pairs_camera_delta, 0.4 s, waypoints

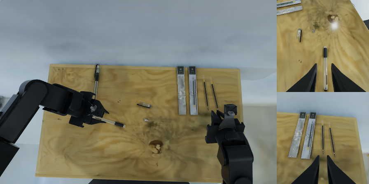R 242 70 744, -4 -57 82, 100 -7 0, 14. L -108 78 741, 66 35 66, -29 93 -21, 26. Camera 816, 0 -22 -98

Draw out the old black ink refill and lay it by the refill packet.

done
